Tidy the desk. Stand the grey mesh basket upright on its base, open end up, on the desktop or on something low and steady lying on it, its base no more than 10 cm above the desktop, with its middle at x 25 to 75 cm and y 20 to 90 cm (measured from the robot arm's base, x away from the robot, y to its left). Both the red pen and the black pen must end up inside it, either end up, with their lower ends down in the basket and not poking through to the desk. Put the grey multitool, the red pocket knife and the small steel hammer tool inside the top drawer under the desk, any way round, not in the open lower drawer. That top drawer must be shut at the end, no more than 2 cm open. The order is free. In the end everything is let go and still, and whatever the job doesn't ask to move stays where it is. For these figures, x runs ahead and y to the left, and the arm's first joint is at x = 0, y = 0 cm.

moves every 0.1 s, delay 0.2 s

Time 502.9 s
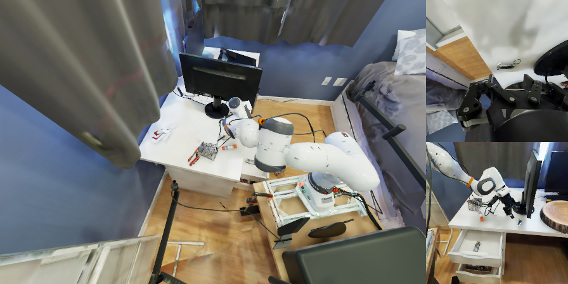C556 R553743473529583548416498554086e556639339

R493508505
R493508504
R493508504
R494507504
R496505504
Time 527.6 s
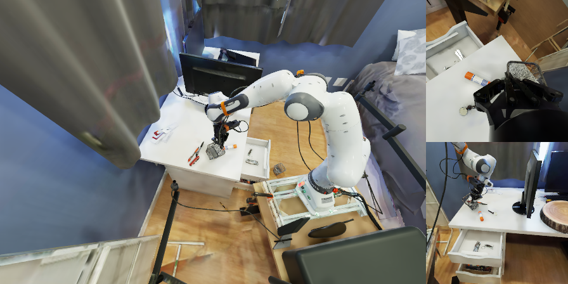C556 R513734394516584448419481445005e583608373

R500494499484513482495
R499496500486512484495
R498498502491509488495
R497498503494507491495
R496496503497505494495
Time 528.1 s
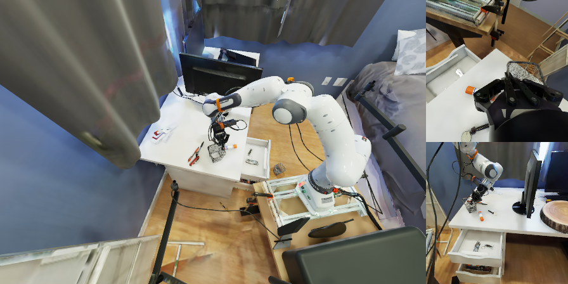C556 R515737392522569431410487458005e579621379

R496498502499504495495
R497500502500504495495
R497500502500504496495e501507505
R498499501500504496495e502506505
R498499501500504496495
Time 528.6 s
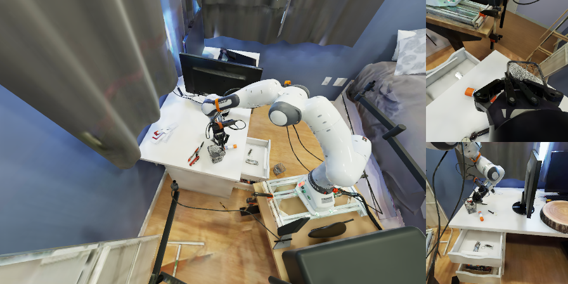C556 R515737392523566429409488460005e578626381

R499499502501503496495
R499499503501503496495
R499499503501503496495
R499499503501503496495
R500499503501503496495
R500499503501503496525
R500499503501503496525
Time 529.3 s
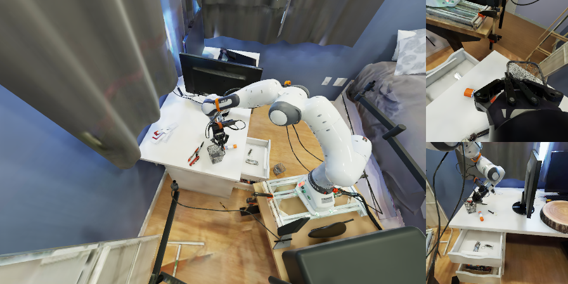C556 R515737392522566428409488461005e579627382

R500499503501503496524
R499497503501502497515
R499494504502501498506
R500493503
R501494501
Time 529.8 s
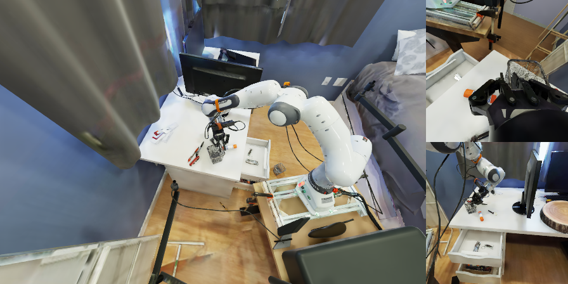C556 R514739392522565428408490463031e579628382

R503495499
R504496498
R504496498
R504496498
R503496498
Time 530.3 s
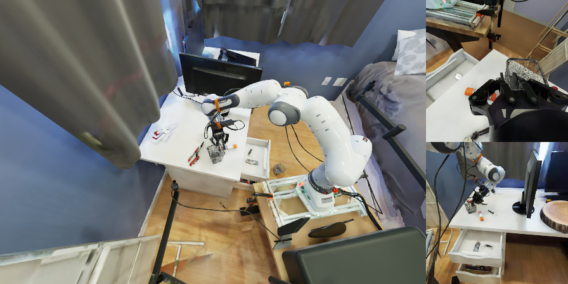C556 R514738393522566428408491463030e579628382

R500484507
R497471515
R493462522500501500500
R488458528502503500500
R482461529505509499500
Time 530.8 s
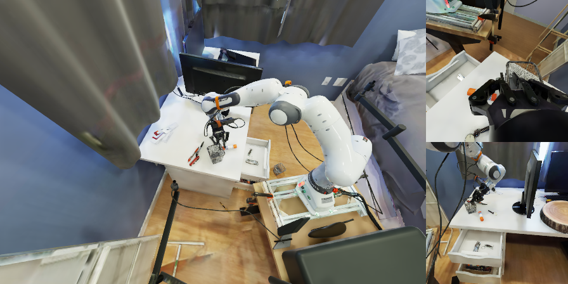C556 R514731395523565428408491463030e580626382

R476466528507514498500
R471474526509518498500
R467479524510522498500
R463489524512524499500
R461497524513526499500
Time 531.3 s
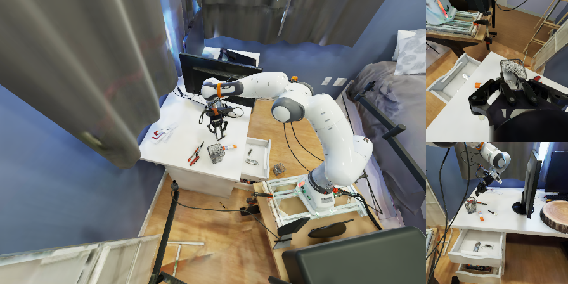C556 R507717406514572432403498477030e582623383

R462503523513526499500
R463507521513526499500
R466517519512525499500
R468526518511524499500
R474536516510520499500
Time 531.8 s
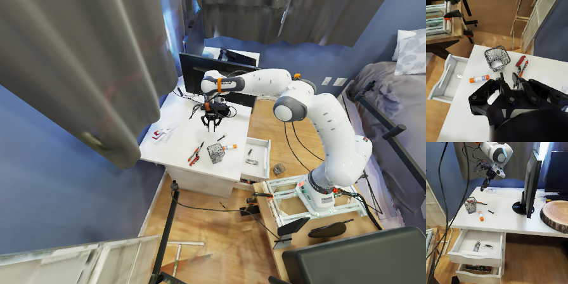C556 R494716416497583444400501508030e582620381

R478544514508518499500
R480547512507515500500
R484537508504511500500
R486534507503509501505
R486530507503508501505
